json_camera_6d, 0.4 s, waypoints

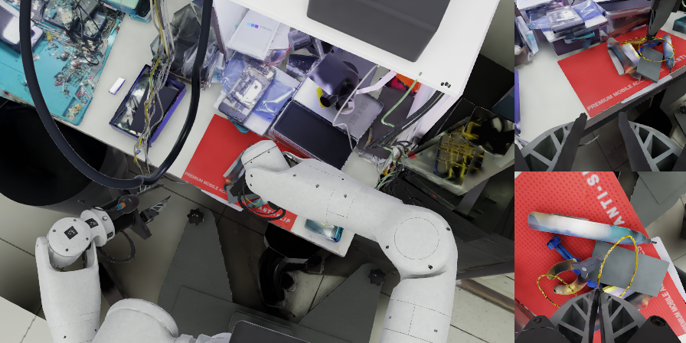R 1 22 1236, -8 9 99, -87 48 -11, 2. L -220 46 1201, 64 -38 67, 58 81 -9, 36. Camera 1261, 0 -24 -97
{"right": {"position": [0.001, 0.022, 1.236], "rotation": [0.482, 0.875, -0.035, -0.872, 0.476, -0.114], "gripper": 0.002}, "left": {"position": [-0.220, 0.046, 1.201], "rotation": [0.511, -0.442, -0.737, 0.576, 0.813, -0.088], "gripper": 0.036}}

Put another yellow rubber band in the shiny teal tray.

{"right": {"position": [-0.004, 0.023, 1.191], "rotation": [0.482, 0.876, -0.032, -0.872, 0.476, -0.113], "gripper": 0.000}, "left": {"position": [-0.221, 0.046, 1.201], "rotation": [0.511, -0.443, -0.737, 0.576, 0.813, -0.089], "gripper": 0.035}}
